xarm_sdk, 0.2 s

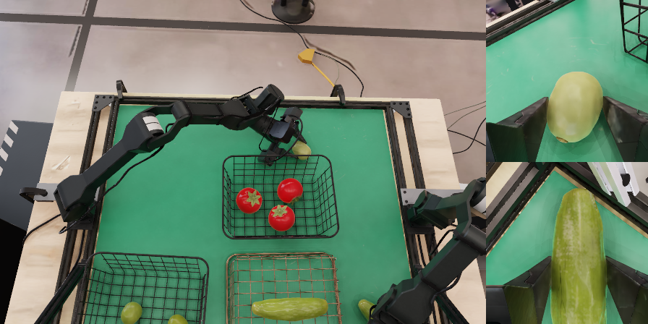R -292 -334 27, -26 -30 -92, -62 78 -8, 44. L 201 -138 26, -32 -80 -51, -84 49 -24, 47. Camera -290 41 1019, 41 -1 -91, 1 -100 2
right.set_servo_cartesian([-292.4, -333.9, 27.0, -175.3, -23.0, -143.4])
right.set_gripper_position(467)
left.set_servo_cartesian([200.7, -138.4, 25.6, -154.3, -55.8, -142.2])
left.set_gripper_position(504)

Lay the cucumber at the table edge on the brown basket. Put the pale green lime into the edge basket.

right.set_servo_cartesian([-291.8, -333.9, 40.5, -175.4, -22.9, -143.3])
right.set_gripper_position(274)
left.set_servo_cartesian([204.5, -138.1, 40.3, -154.4, -55.8, -142.1])
left.set_gripper_position(267)
